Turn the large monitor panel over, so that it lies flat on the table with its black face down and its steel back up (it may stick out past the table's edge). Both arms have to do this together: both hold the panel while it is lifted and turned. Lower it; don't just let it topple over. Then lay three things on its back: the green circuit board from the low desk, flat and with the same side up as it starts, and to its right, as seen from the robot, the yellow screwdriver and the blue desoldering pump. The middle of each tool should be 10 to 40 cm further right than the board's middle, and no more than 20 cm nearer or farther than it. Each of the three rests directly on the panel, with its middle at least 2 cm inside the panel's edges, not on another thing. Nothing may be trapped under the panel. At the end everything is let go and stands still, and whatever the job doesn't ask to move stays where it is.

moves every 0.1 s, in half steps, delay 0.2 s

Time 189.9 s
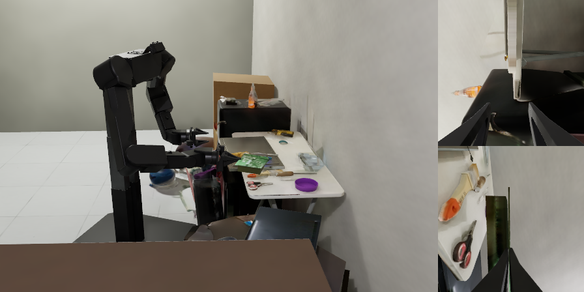C520 R525669669600502491502400502001e422647621 L488690801600500499500600500043e421635846

R504484563503488497500
R502486570500486496500
R499486590503484497500
R502486570503488497500
R501484566503488497500
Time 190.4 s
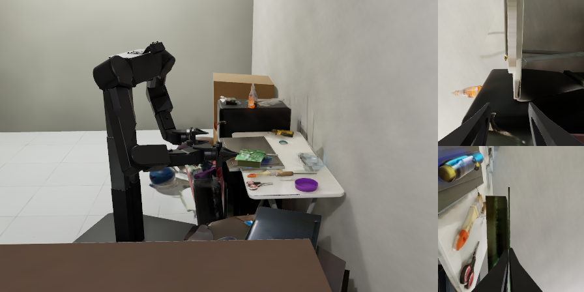C520 R523669684600501502501400502001e426649625 L488690801600500499500600500043e421635846

R498490571501486497500
R496488593501482497500
R500488568503488497500
R500486564503488497500
R498492569501488497500
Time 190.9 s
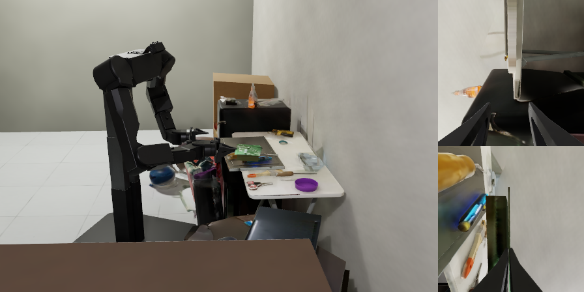C520 R522669699599501513501400502001e429652631 L488690801600500499500600500043e421635846

R495490591501484497500
R500492568502488499500
R501494559502490499500
R498496565499488498500
R496494587499484498500
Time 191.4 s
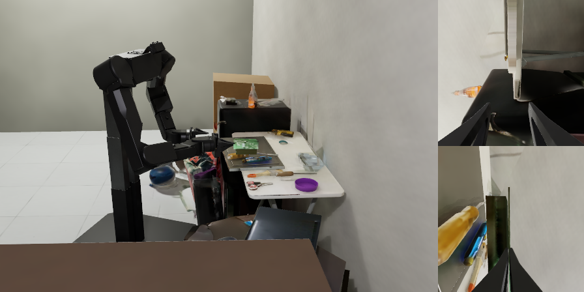C520 R520668713598500522500400500001e433654638 L488690801600500499500600500043e421635846

R497492567502488499500
R499492560501490497500
R498496569499488498500
R495496589500484500500
R497490567501488497500
